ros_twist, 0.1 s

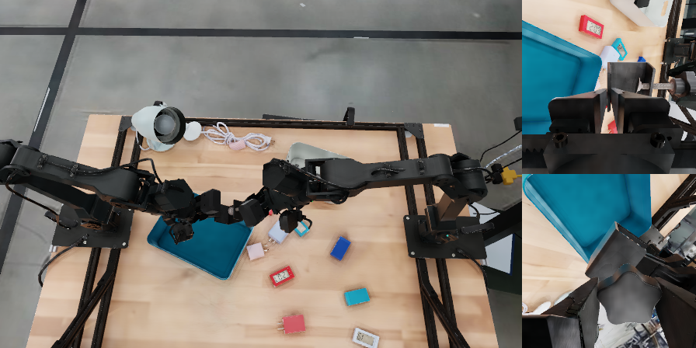R -9 53 235, 0 72 -69, -64 54 55, 36. L -13 133 185, 9 -70 -71, 0 -71 70, 4. Camera -302 10 1039, 42 2 -91, 3 -100 0

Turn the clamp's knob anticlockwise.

right_twist: {linear: {x: -0.003, y: 0.000, z: 0.004}, angular: {x: -0.07, y: -1.50, z: 1.51}}
right_gripper: {position: 0.023}
left_twist: {linear: {x: 0.007, y: 0.002, z: 0.007}, angular: {x: 0.01, y: 0.16, z: -0.16}}
left_gripper: {position: 0.000}
